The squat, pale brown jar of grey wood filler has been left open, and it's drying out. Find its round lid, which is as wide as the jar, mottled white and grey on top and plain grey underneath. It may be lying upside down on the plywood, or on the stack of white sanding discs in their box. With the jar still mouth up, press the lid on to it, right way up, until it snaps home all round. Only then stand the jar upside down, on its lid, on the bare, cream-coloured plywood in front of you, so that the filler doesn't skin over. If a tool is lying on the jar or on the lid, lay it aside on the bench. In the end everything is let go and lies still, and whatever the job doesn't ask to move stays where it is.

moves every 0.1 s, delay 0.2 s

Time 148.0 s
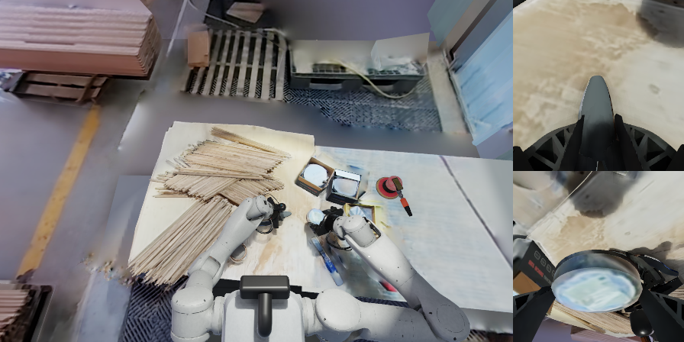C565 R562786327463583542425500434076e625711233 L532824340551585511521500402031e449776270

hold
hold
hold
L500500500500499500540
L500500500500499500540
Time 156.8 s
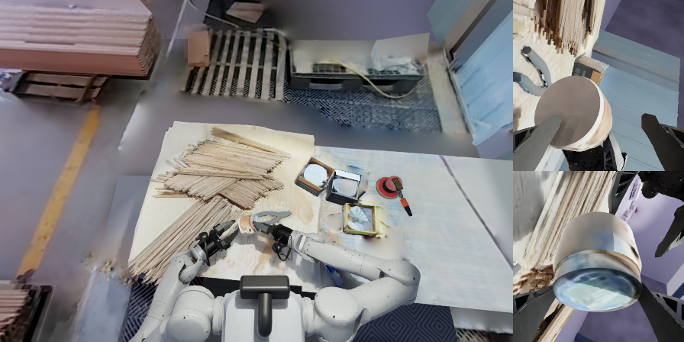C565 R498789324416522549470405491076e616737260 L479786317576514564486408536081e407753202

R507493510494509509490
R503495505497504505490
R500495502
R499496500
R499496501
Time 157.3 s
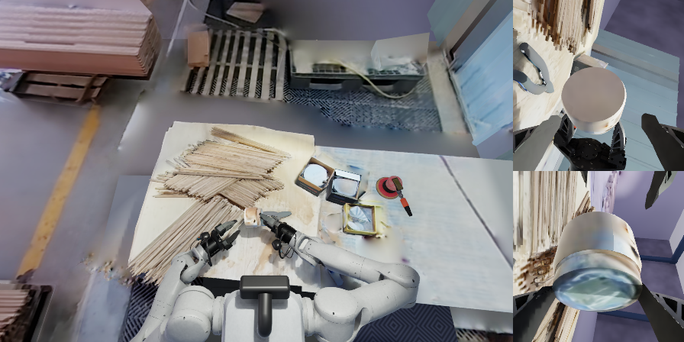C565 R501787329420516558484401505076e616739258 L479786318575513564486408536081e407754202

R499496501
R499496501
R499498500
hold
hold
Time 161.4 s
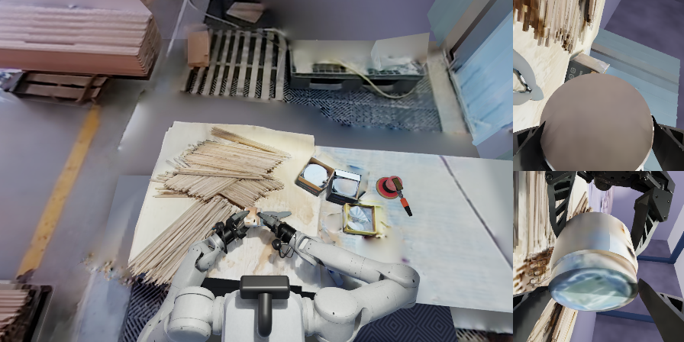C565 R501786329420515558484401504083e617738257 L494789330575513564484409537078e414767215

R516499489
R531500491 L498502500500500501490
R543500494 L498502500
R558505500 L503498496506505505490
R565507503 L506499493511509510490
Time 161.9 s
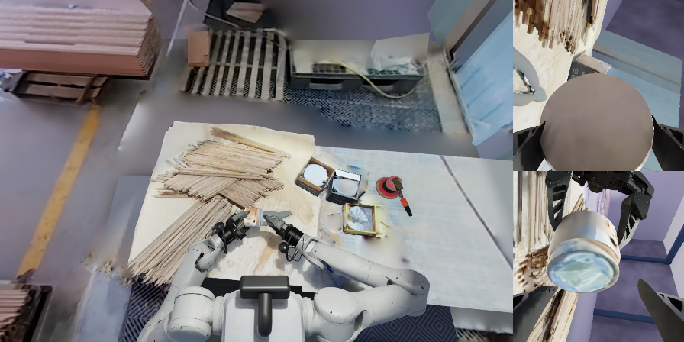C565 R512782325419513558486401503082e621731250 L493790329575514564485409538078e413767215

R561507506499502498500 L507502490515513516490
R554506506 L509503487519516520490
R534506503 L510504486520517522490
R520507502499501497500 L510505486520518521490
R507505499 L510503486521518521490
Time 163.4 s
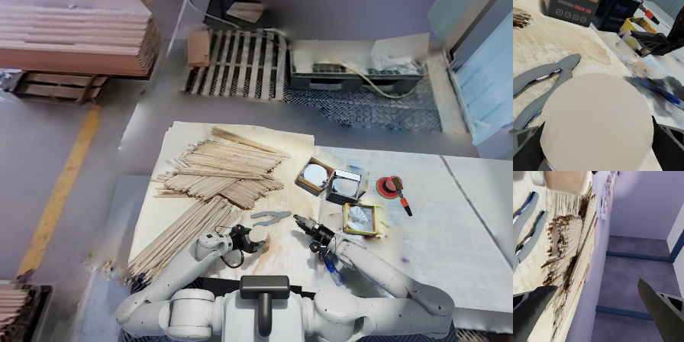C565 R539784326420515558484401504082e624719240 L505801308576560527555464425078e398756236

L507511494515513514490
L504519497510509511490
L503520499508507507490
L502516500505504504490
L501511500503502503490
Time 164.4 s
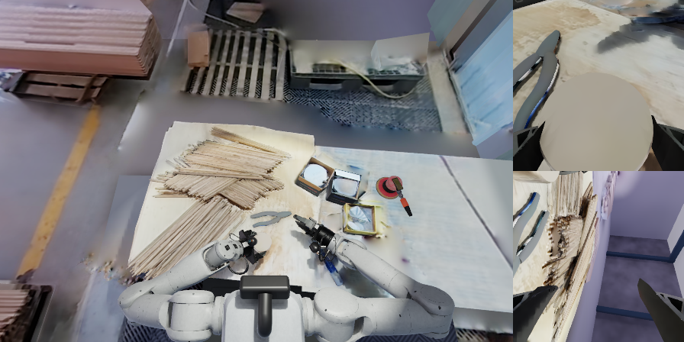C565 R539784325420515558484401504082e624719240 L507812305564571529542500409078e398756243

L501499501
hold
L501501501
L501502501
L500503500
L500503500
L500504500
L500504499
L500504499
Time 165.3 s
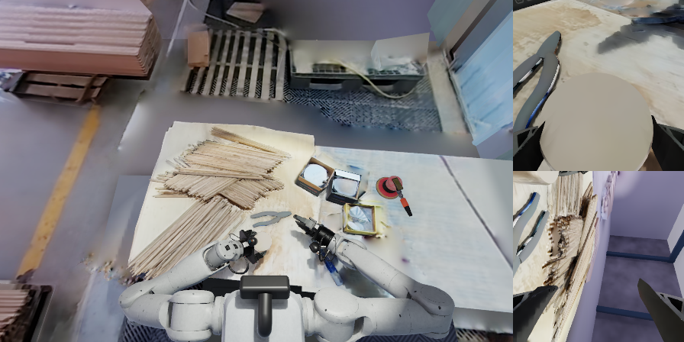C565 R539784325420515558484401504082e624719240 L507813305564571529542500409078e398757243

L500505499
L500505499
L500505498
L499506498
L500500500500500500490
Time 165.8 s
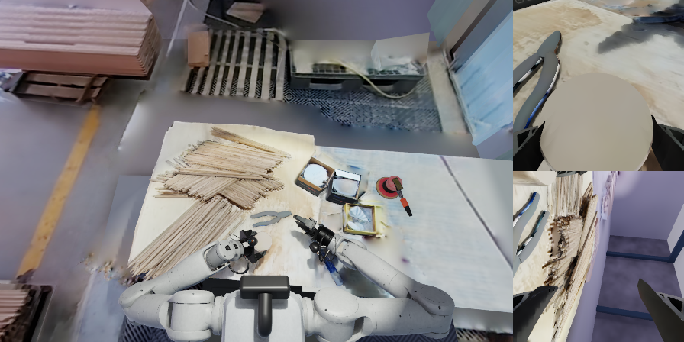C565 R539784325420515558484401504082e624719240 L507813306565570530542500409078e398757243

hold
hold
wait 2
L500501500500500500514
L500501500500500500505
hold
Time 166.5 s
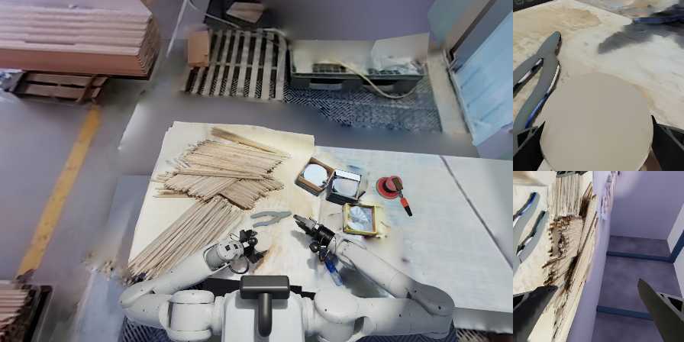C565 R539784325420515558484401504082e624719240 L508813306565570530542500409078e398757243

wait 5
L499499499
L498497498
L493493496
L489490495
L481489493
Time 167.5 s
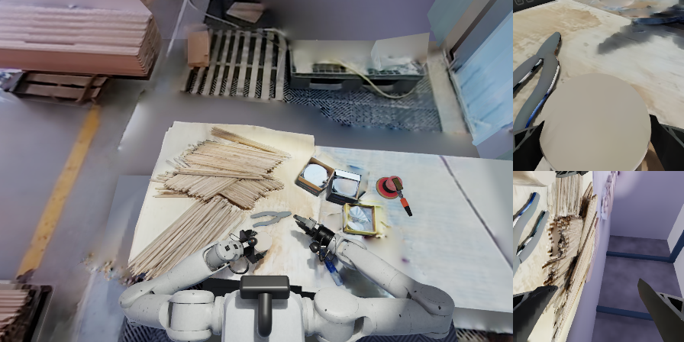C565 R539784325420515558484401504082e624719240 L507812305565570530541500409081e396754242

L475488492
L459492488
L448496485
L455502486499500503500
L469504489499500503500
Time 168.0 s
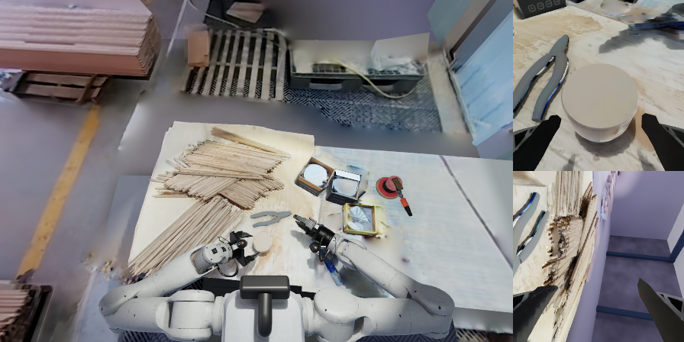C565 R539784325420515558484401504082e624719240 L492806301567568531542500409081e388739239

L486501495
L493502497
hold
hold
hold
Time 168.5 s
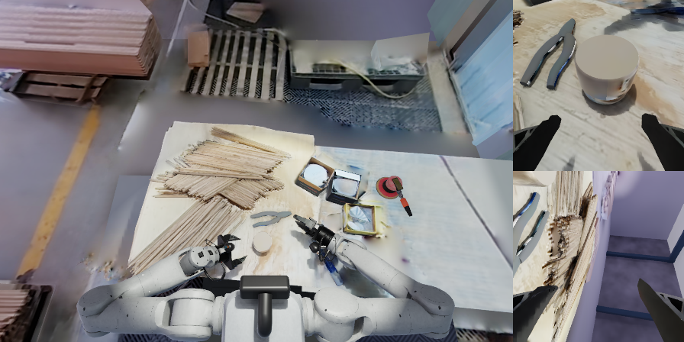C565 R539784325420515558484401504082e624719240 L485807299565570530542501409081e383724239

hold
hold
hold
hold
hold
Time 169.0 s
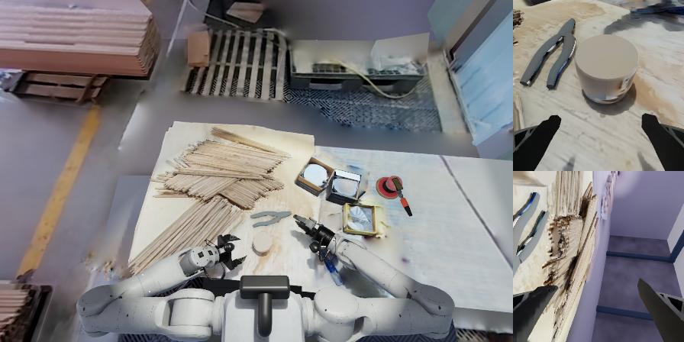C565 R539784325420515558484401504082e624719240 L484806299565570530542501409081e383723239

hold
hold
hold
hold
hold
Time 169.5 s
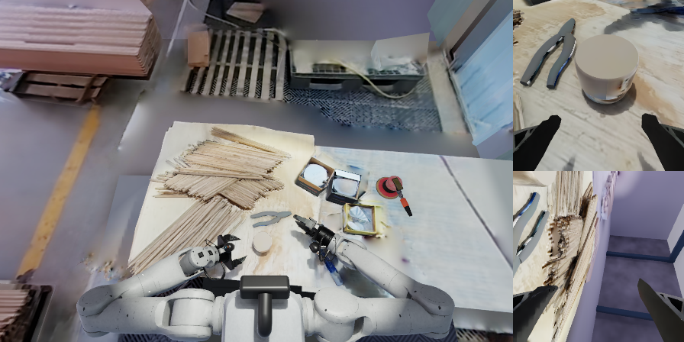C565 R539784325420515558484401504082e624719240 L484806299565570530542501409081e383723239

hold
hold
hold
hold
hold
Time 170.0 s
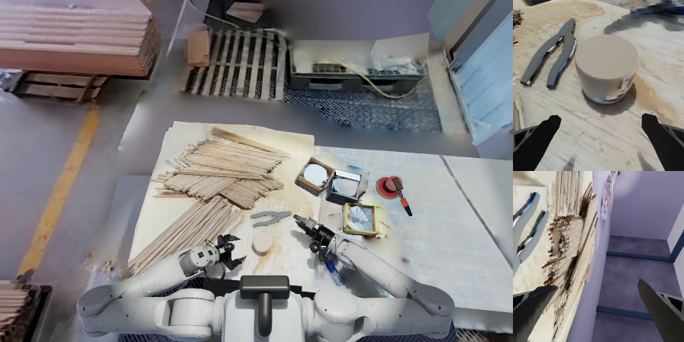C565 R539784325420515558484401504082e624719240 L484806299565570530542501409081e383723239

done
